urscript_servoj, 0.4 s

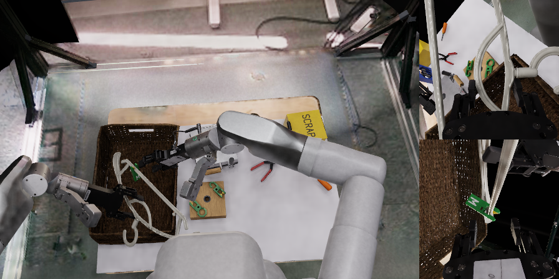R joints 78 26 -91 -89 -12 -30 24, 384 150 265, -7 85 -52, 0 52 85, 46. L joints -90 79 114 -98 -37 -52 -64, 281 201 236, -21 -83 -51, -70 49 -51, 49. Camera 14 -5 1238, 41 -1 -91, -7 -100 -2
servoj([1.3595, 0.4512, -1.5925, -1.5550, -0.2182, -0.5296, 0.4181]) # right
rq_move(86) # right
servoj([-1.5710, 1.3760, 1.9942, -1.7144, -0.6453, -0.9081, -1.1117]) # left
rq_move(77) # left

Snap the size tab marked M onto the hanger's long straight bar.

servoj([1.3805, 0.4842, -1.5826, -1.5157, -0.1840, -0.5960, 0.4310]) # right
rq_move(222) # left
